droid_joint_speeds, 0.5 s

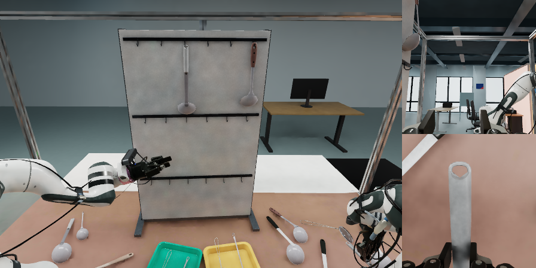R joints -10 -10 -23 -149 -7 136 -45, 343 -742 148, -8 2 -100, 32 -95 -5, 24. L joints -99 -31 74 -129 -97 117 133, 476 155 560, 2 -94 33, -100 -2 0, 51. Camera -394 -2 1057, 92 1 -38, 2 -100 0

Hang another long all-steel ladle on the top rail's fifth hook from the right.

[0.20, -0.36, -0.01, -0.05, 0.35, -0.22, -0.18, 1.00, 0.00, 0.00, 0.00, 0.00, 0.00, 0.00, 0.00, 0.42]
